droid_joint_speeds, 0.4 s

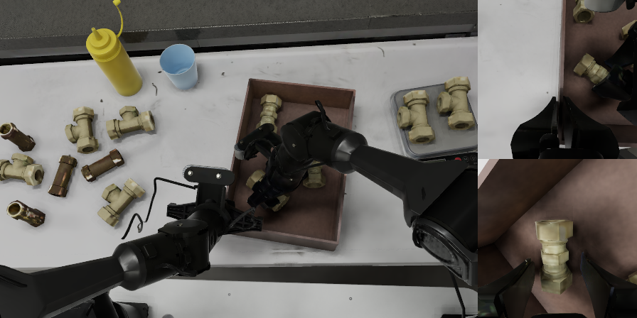R joints 44 116 -77 18 50 -11, 246 27 27, -13 24 -96, 70 -67 -26, 57. L joints -57 79 -32 43 32 -84, 207 118 74, 49 -7 -87, -15 -99 0, 4. Camera 4 1 845, 35 11 -93, 4 -99 -11

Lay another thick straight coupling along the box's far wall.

[0.01, 0.00, 0.00, 0.01, 0.00, 0.00, 1.00, 0.00, 0.00, 0.00, 0.00, 0.00, 0.00, 1.00]
